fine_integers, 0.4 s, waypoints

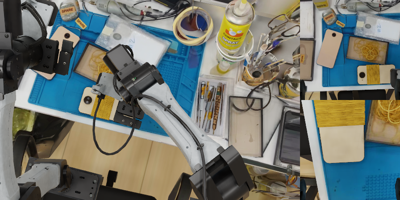R 242 85 100, 1 15 -99, 100 -4 0, 98. L 276 270 307, 49 -2 -87, -3 -100 0, 98. Camera 57 -7 1053, 20 5 -98, 24 -97 0
24249,8539,10044,-21936,-21025,-1637,9820,27583,27041,30691,30280,-380,7918,9820

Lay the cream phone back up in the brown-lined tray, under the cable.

23787,9069,9724,-21590,-21194,-1606,9820,27584,27041,30694,30280,-380,7921,9820
